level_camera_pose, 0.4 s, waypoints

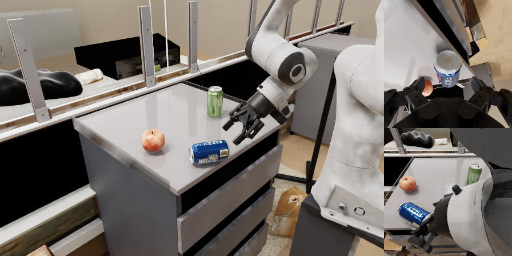R 119 458 794, -69 70 -17, 24 0 -97, 85. Camera 545, 0 48 88, 100 0 0
R530614448431570483524500403085

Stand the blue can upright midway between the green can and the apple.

R519628446432571481527500404085
